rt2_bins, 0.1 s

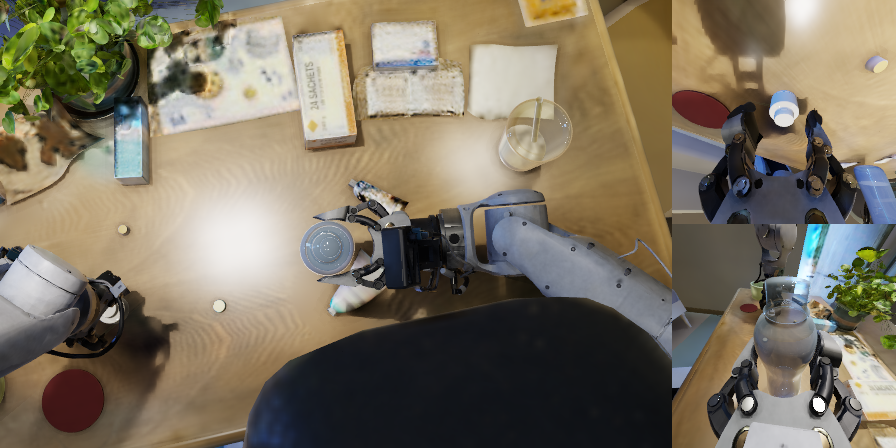R 302 13 175, 15 99 -2, 98 -14 16, 72. L 302 327 38, 0 0 -100, 71 -71 0, 63. Camera 187 20 1059, 16 -4 -99, -22 -97 0

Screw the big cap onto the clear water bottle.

0 128 128 128 128 128 128 125 128 128 126 128 128 128 119
